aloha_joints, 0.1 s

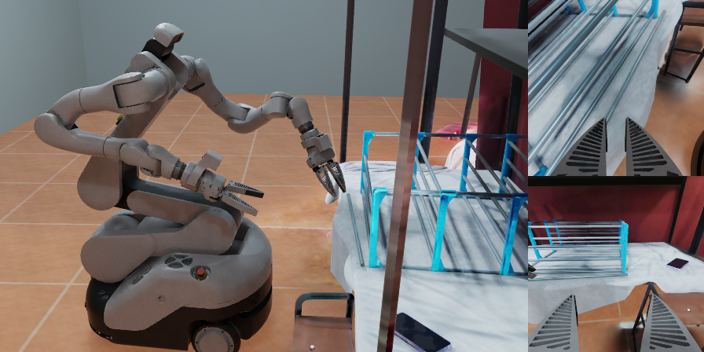R joints -129 3 7 -164 6 -17 6, 334 -248 159, 93 2 -37, 1 -100 -2, 118. L joints 23 37 35 -125 18 79 -57, 571 101 76, 50 -30 -81, -79 -54 -28, 31. Base. Camera 585 -1796 819, -14 93 -34, 99 15 0
[0.406, 0.643, 0.603, -2.179, 0.316, 1.385, -0.987, 0.26, -2.249, 0.052, 0.130, -2.870, 0.100, -0.303, 0.105, 0.99, 0.000, 0.000, 0.000]

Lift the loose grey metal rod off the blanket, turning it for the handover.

[0.235, 0.592, 0.784, -2.024, 0.361, 1.372, -1.075, 0.27, -2.249, 0.052, 0.130, -2.870, 0.100, -0.303, 0.105, 0.99, 0.000, 0.000, 0.000]
